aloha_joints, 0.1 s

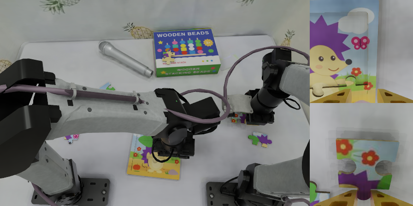R joints -11 82 41 -43 1 -99, 229 -277 35, 10 -2 -99, 99 -5 11, 10. L joints -68 94 56 -46 1 -63, 111 -45 47, 4 -10 -99, -9 -99 10, 23. Camera -77 -8 635, 50 3 -87, 4 -100 -2
[-1.189, 1.648, 0.980, -0.795, 0.009, -1.100, 0.24, -0.198, 1.431, 0.715, -0.753, 0.013, -1.721, 0.11]

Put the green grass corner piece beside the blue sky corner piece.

[-1.189, 1.746, 0.982, -0.822, 0.008, -1.084, 0.26, -0.198, 1.512, 0.714, -0.752, 0.014, -1.717, 0.05]
